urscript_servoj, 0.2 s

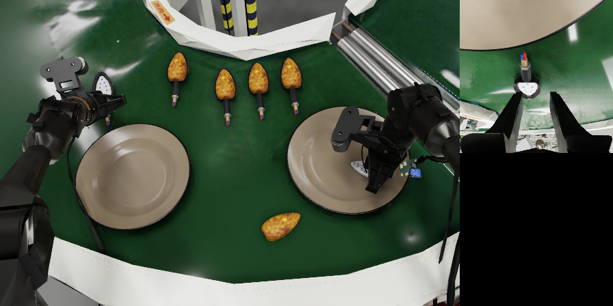R joints 16 116 -84 3 62 -51, 384 -191 23, 3 7 -100, -91 43 0, 32. L joints 5 112 -79 17 23 -23, 516 382 63, 62 18 -77, -28 96 0, 31. Camera -12 -6 856, 46 10 -88, 4 -99 -10
servoj([0.2855, 2.0172, -1.4732, 0.0489, 1.0811, -0.8970]) # right
rq_move(160) # right
servoj([0.0926, 1.9610, -1.3807, 0.2926, 0.3949, -0.4054]) # left
rq_move(164) # left

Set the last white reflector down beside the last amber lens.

servoj([0.3017, 1.8915, -1.4619, 0.0433, 1.1190, -0.7824]) # right
rq_move(191) # right
rq_move(167) # left
